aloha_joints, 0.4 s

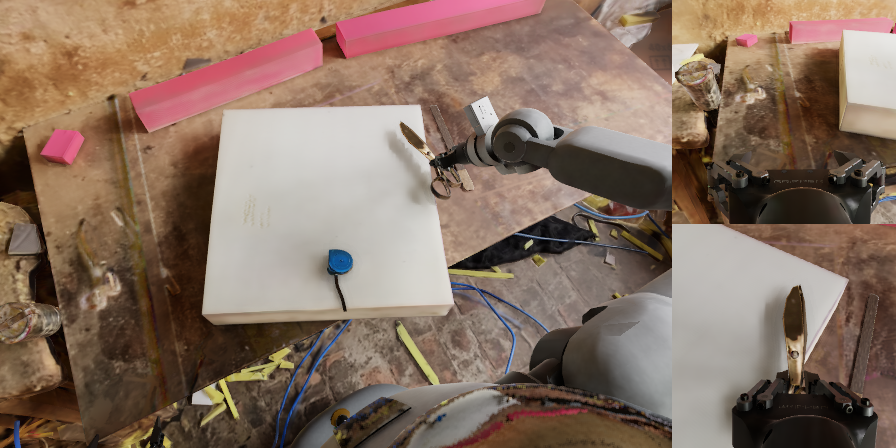R joints 34 -1 -91 107 101 -37 20, 463 -472 126, 52 -1 -86, -2 -100 0, 20. L joints 130 -71 -73 -136 -29 30 31, 297 328 150, 78 -25 -58, -28 -96 3, 102. Camera 96 33 946, 38 -24 -89, -53 -85 0
[2.261, -1.243, -1.280, -2.382, -0.506, 0.529, 0.541, 1.00, 0.589, -0.015, -1.584, 1.874, 1.766, -0.651, 0.357, 0.19]

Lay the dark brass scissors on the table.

[2.261, -1.243, -1.280, -2.382, -0.506, 0.529, 0.541, 1.00, 0.614, -0.077, -1.562, 1.889, 1.964, -0.565, 0.601, 0.00]
